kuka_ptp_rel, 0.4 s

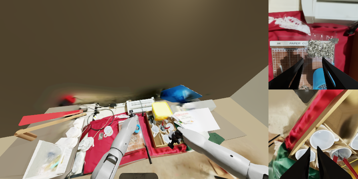R joints -12 -52 54 90 51 12 58, 398 -313 136, 2 1 -100, 67 75 2, 17. L joints 16 1 -23 -59 48 41 -42, 610 81 114, 34 6 -94, 20 -98 1, 49. Torso joints -36. Base. Camera 154 59 1031, 74 0 -67, 0 -100 0

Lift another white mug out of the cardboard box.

R: GRIP(17.5)
L: PTP_REL {A1 1.00, A2 0.00, A3 0.07, A4 1.73, A5 0.26, A6 0.03, A7 0.18}
L: GRIP(50.1)
